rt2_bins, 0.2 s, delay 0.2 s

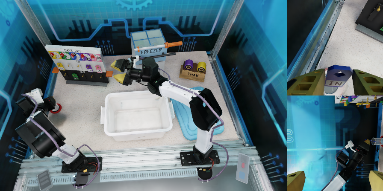R 365 112 302, 26 97 -2, 0 -2 -100, 73. L 338 515 102, 82 13 -55, 28 -94 20, 32. Camera -183 2 945, 53 -3 -85, -5 -100 0

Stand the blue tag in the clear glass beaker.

0 128 128 128 128 128 128 53 128 127 125 128 128 128 196
